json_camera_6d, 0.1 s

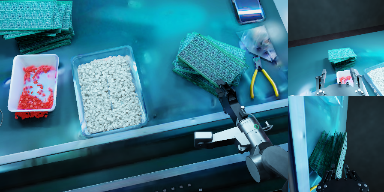R 220 -25 919, -29 -72 63, -11 -63 -77, 26. L -411 -73 771, 6 -82 57, 100 7 1, 70. Camera 982, 0 -35 -94
{"right": {"position": [0.220, -0.025, 0.919], "rotation": [-0.950, 0.292, -0.107, -0.106, -0.629, -0.770], "gripper": 0.026}, "left": {"position": [-0.411, -0.073, 0.771], "rotation": [0.048, -0.565, -0.823, 0.997, 0.073, 0.008], "gripper": 0.070}}

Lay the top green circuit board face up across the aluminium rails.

{"right": {"position": [0.220, -0.029, 0.911], "rotation": [-0.950, 0.291, -0.111, -0.080, -0.570, -0.818], "gripper": 0.012}, "left": {"position": [-0.411, -0.073, 0.771], "rotation": [0.048, -0.565, -0.823, 0.997, 0.073, 0.008], "gripper": 0.070}}
